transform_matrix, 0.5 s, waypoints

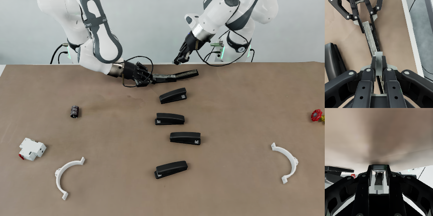R 254 -40 16, -7 84 -53, -100 -8 0, 29. L 237 66 114, -4 -47 -88, -98 19 -6, 11. Camera 1038 -34 891, -58 3 -81, 3 100 2
right matrix: 0.042 -0.997 -0.066 0.254 -0.533 -0.078 0.842 -0.040 -0.845 0.000 -0.535 0.016; gripper: 0.029
left matrix: -0.191 -0.981 -0.041 0.237 -0.860 0.188 -0.474 0.066 0.473 -0.055 -0.879 0.114; gripper: 0.011

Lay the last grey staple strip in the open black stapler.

right matrix: 0.041 -0.997 -0.067 0.254 -0.533 -0.078 0.842 -0.040 -0.845 0.001 -0.535 0.015; gripper: 0.000
left matrix: 0.088 -0.995 0.043 0.252 -0.837 -0.097 -0.538 -0.001 0.540 0.012 -0.842 0.084; gripper: 0.000
